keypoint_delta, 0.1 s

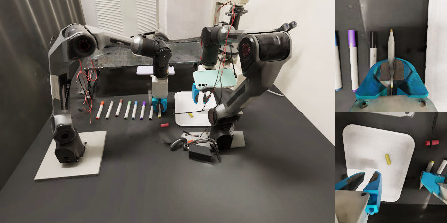R 139 510 712, -4 99 12, -100 -3 -5, 26. L -40 556 710, -2 97 23, 100 2 -1, 10. Camera 569, -1 62 78, 100 1 0

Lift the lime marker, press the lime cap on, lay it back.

R499500498504501501495500504 L500502500489501498509501498
